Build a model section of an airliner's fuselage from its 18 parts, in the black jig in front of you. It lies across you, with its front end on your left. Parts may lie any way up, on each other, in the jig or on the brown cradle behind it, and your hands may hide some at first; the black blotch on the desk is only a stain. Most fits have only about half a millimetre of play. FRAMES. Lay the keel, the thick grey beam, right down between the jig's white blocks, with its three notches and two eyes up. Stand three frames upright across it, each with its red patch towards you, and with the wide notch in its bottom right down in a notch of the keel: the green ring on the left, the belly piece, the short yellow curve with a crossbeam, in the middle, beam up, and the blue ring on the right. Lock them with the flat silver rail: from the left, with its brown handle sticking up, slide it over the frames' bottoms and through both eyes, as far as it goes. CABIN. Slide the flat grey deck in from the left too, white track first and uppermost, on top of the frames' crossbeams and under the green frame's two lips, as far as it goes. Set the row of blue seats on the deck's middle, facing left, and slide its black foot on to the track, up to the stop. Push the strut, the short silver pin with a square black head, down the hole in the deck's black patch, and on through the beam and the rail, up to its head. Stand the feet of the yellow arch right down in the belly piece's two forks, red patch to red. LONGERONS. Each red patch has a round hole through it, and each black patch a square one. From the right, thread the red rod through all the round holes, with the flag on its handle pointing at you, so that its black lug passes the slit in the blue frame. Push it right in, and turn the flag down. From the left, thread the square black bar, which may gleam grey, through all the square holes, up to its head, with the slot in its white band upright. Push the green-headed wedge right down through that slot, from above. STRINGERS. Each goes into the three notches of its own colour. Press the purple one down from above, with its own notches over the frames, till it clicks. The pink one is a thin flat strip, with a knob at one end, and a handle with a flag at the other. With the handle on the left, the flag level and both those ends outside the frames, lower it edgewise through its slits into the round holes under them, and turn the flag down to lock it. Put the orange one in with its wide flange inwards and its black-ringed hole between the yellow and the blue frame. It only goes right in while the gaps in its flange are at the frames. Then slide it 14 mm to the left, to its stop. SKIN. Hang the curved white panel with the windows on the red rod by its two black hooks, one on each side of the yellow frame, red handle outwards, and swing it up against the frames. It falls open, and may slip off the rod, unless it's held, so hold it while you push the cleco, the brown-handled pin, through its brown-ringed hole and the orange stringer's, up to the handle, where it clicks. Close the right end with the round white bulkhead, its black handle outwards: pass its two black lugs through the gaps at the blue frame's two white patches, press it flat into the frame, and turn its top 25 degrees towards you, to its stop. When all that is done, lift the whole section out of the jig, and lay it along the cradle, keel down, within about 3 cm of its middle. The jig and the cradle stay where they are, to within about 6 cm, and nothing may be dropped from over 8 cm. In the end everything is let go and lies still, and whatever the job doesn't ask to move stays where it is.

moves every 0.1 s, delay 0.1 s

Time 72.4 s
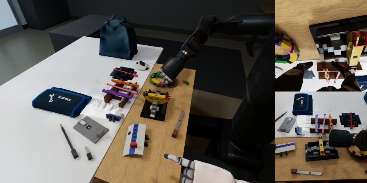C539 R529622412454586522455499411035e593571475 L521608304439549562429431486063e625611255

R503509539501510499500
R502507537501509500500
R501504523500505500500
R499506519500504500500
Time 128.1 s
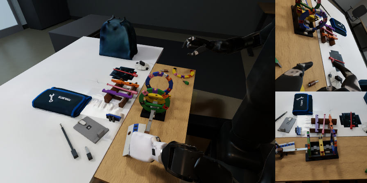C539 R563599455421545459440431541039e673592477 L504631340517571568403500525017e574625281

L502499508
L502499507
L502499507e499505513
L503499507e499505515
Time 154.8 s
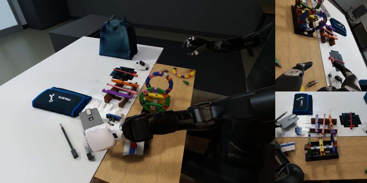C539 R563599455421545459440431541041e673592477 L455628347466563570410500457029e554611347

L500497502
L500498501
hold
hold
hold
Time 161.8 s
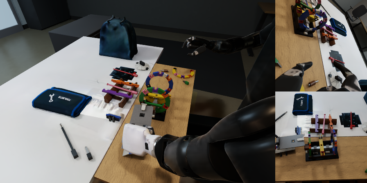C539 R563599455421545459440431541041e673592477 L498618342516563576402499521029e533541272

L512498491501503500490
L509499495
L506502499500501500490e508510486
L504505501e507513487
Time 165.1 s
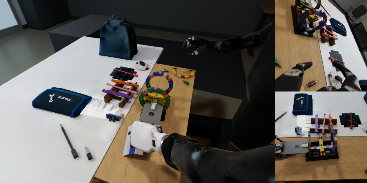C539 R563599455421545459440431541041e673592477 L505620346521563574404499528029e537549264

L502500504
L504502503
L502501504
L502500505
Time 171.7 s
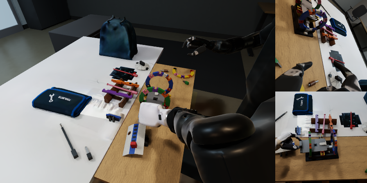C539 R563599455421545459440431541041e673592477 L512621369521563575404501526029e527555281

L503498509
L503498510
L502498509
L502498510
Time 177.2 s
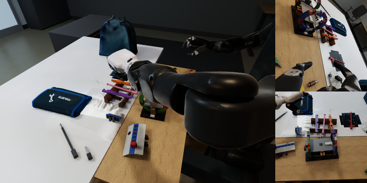C539 R563599455421545459440431541042e673592477 L483587388490583555448449568076e524543291

L480523490494486495500
L485521491495489496500
L487523490494490495500
L484527488494488493500
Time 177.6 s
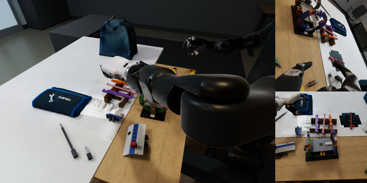C539 R563599455421545459440431541042e673592477 L477594384487587548435456562076e524545293

L487524489495490495500
L489526489494490494500e497498513
L489531487494488491500e497497516
L489523490494491495500
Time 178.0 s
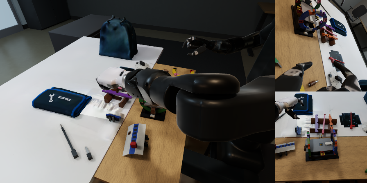C539 R563599455421545459440431541042e673592477 L473604379490591540423467555076e523546295

L491521491495492495500
L491526489495489491500
L493525489495491492500e497498516
L495528490494492492500
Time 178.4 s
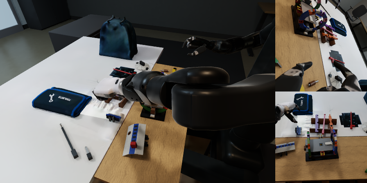C539 R563599455421545459440431541042e673592477 L469616374496595532412481544076e522547301

L495529490494492492500
L496525492496493493500
L499527492496494493500
L500526494497495494500e498503517
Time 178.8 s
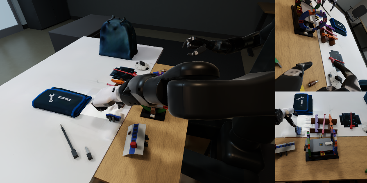C539 R563599455421545459440431541042e673592477 L468624371502596527407492536076e521548306

L500523495497496495500e499502518
L499517498497498498500
L498508500
L500508501
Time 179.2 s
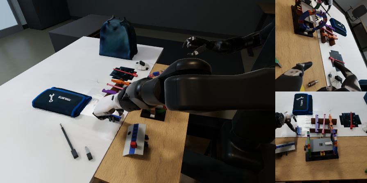C539 R563599455421545459440431541042e673592477 L468632369506597524405498532076e520550311

L500509501e500497514
L500509502e500496517
L499507502498501500500
L498504504
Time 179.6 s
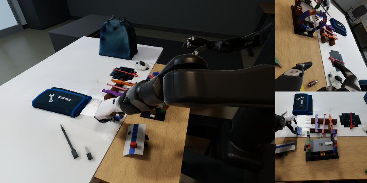C539 R563599455421545459440431541042e673592477 L469636369507597524405500531076e520550314

L499505503
L500505502e501498512
L500504501e501496511
hold
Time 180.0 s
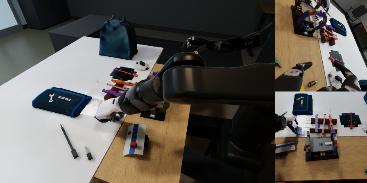C539 R563599455421545459440431541042e673592477 L469638370509597524405500531076e520550317

L497496502
L498497501
L498498500
hold
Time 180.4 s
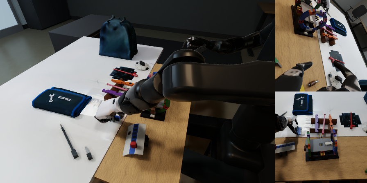C539 R563599455421545459440431541042e673592477 L468637370508597524405500532076e520550319

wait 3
L500502501
L501504503
L501506503
L502507502
L502508501500501500500
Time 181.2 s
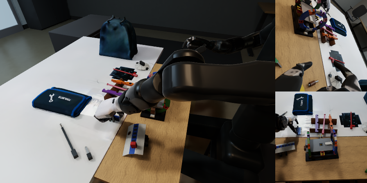C539 R563599455421545459440431541042e673592477 L468638371507597524405499532076e521550319

L502508501
L502509501e500504507
L502509501e501504507
L502508502
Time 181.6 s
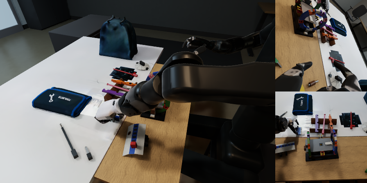C539 R563599455421545459440431541042e673592477 L468640371507597525405499532076e521552320

L501507502
L502506502
L502504500
L502502500
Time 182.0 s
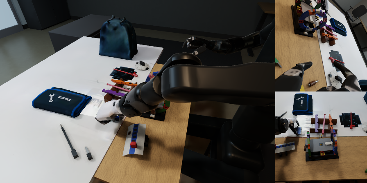C539 R563599455421545459440431541042e673592477 L468642372507597525405499532076e521553321

L501502500
L501502500
L502502500
L502502500
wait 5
L500500500500500500460
L500500500500500500460
L500500500500500500460
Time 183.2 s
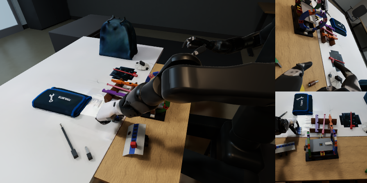C539 R563599455421545459440431541042e673592477 L468642372507597525405498532062e521553321

L500500500500500500460
L500500500500500500460
hold
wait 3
R497498493504499500486 L500487501
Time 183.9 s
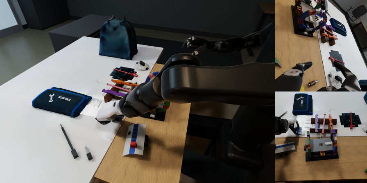C539 R563599455421545459440431541042e673592478 L468642372507597525405499532062e521553321

R494496487509497500486 L499474502
R491493480512496501494 L503463503503501501490
R490490478514495501500 L503456502506501502490
R491490481511495501500 L503463500506500501490
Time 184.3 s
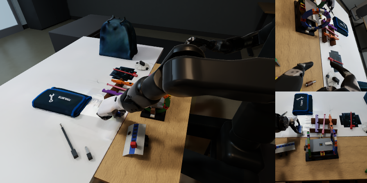C539 R562599451422551463439427530032e670592479 L471635373508596526406498534062e521547320

R490489480512495502500 L509466501510501501490
R489490477515495502500e480511500 L516467503515502501490
R491490479512496502500e484514497 L516475500513501500490
R490488478511496502500 L516476499513501500490
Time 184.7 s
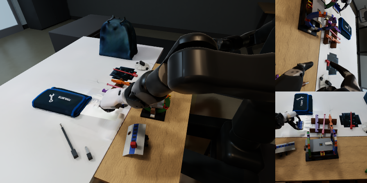C539 R559596442424558469437423509031e663593480 L476622375507591541407492535062e522539311

R488488476515495502500 L520472502516503501490
R490488479511495502500e479515495 L515479501512502500490
R490486478511495502500e476519492 L515480499512501500490
R488486474514495503500 L520475502516502501490
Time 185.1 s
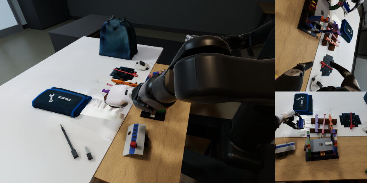C539 R556594436426562476437423493031e656596480 L482614377508584554408485536062e522538303

R491487479510495503500 L516482501512502500490
R490487477511495503500 L516485499512501499490
R488488475516495502500e462515491 L521480502516502500490
R486484466517493502500e451516487 L527477504519503500490
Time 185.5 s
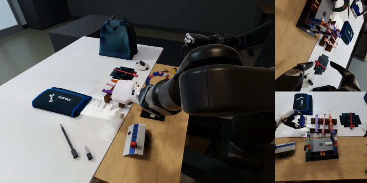C539 R552592428427567487438427472031e644600478 L490604380509569572410475536062e524539296

R485480465517492504500 L527480502519503500490
R485479464518491504500 L526483502519503499490
R486481464519491503500e440503483 L526485502519503499490e504532476
R486480464520492504500e439505476 L526487502519503499490e505539477
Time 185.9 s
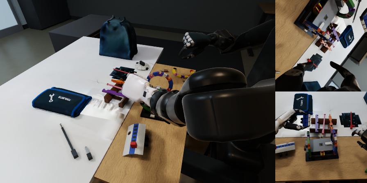C539 R547589417428569498441437448031e625602474 L501595383513548587413463533062e525546289

R485479463518492505500 L526489500519502498490
R485480462518491504500 L526494500519502498490
R486481463519491503500e439482477 L527494503519503498490e506544491
R486480464519492504500e441477475 L525496505517503498490e508547492
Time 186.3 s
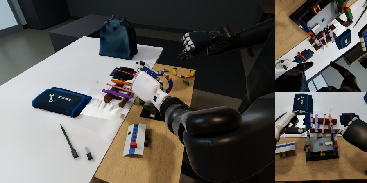C539 R543585405426567510448453429031e604599467 L510589384516524596415454526062e526559285

R485480464519492504500 L523498504516503497490
R486482465519492503500 L519502502513502497490
R487483468518493503500 L515503503509502498490e510535497
R491486476513494503500 L509503502505501499490e511531494
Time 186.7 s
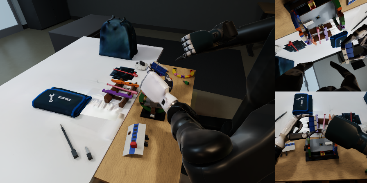C539 R538580394424561520455471416031e587590459 L518586386521505598416450520062e528572284

R492488480510495503500e474466491 L502505499
R493492484510497501500e478465494 L500506498
R494492486510498501500 L500503500
R494492489508498502500 Le509516493
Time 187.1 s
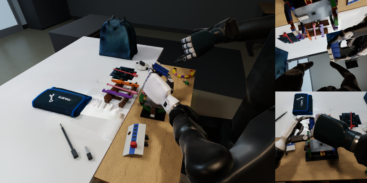C539 R535577388422558524459482411031e578580455 L519588386520503598415451519062e531579282

R497494491505498501500 Le511519491
R497496493504498500500 L499502497
R497496492504498501500 L501504498
R496496492505498501500e491476497
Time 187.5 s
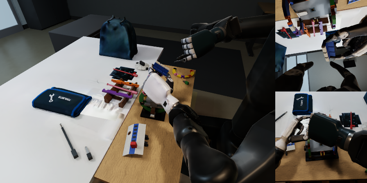C539 R534576386421556525461486409031e574573453 L519588386520503598415451519062e533582280

R497497491506498501500e490473496 L499498500e512519493
R497495494505499501500 Le514522492
R498495497 L498501498
R499497499 L502503500
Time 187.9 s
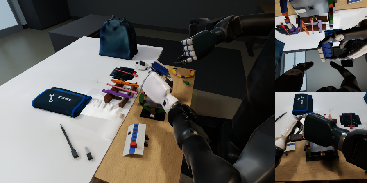C539 R533575383420554526464491407031e572567452 L518588386519503598415451518062e535586279

L501499501
L500498501
L500498501
hold
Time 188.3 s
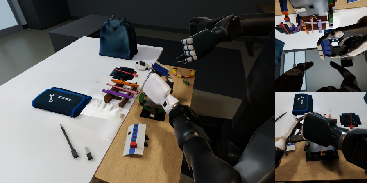C539 R533575383420554526464491407031e571567452 L518588386520503598415451519062e536587278

hold
hold
hold
R490508504
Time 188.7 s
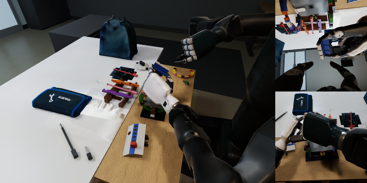C539 R533575383420554527464492407031e572567453 L518588386520503598415451519062e536587278

R482514508499500500500
R485514511
R487514511
R487511507e506501509
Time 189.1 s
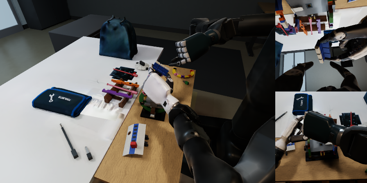C539 R528578384420554525464490407031e574569455 L518588386520503598415451519062e536587278

R487511508e506500509
R489509508
R491506506
R493507504
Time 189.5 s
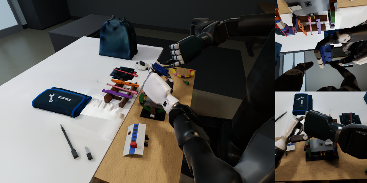C539 R524581386420554526464490407031e575569457 L519588386520503598415451519062e536587278

R493506504
R493506504
R494506504
R495506504
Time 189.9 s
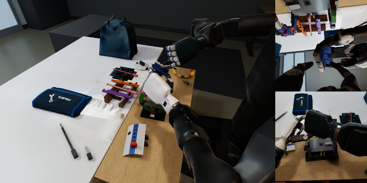C539 R521583387420554526464490407031e576570458 L519588386520503598415451519062e536587278

R497504503
R499502502
hold
hold
